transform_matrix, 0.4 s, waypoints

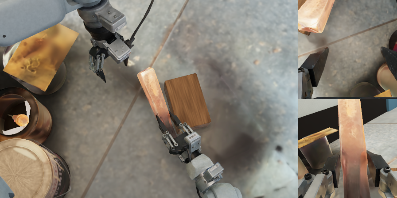R 365 33 246, 63 77 -12, 74 -64 -21, 36. L 413 191 368, -32 -26 -91, -87 47 17, 75. Camera 136 3 1329, 24 8 -97, 31 -95 0
right matrix: 0.238 0.742 0.627 0.365 -0.043 -0.637 0.770 0.033 0.970 -0.210 -0.120 0.246; gripper: 0.036
left matrix: -0.386 -0.866 -0.317 0.413 -0.845 0.470 -0.256 0.191 0.371 0.170 -0.913 0.368; gripper: 0.075

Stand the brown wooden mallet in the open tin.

right matrix: 0.209 0.793 0.572 0.360 -0.054 -0.575 0.817 0.055 0.976 -0.201 -0.077 0.254; gripper: 0.000
left matrix: -0.422 -0.843 -0.335 0.427 -0.830 0.508 -0.231 0.170 0.365 0.181 -0.913 0.374; gripper: 0.076
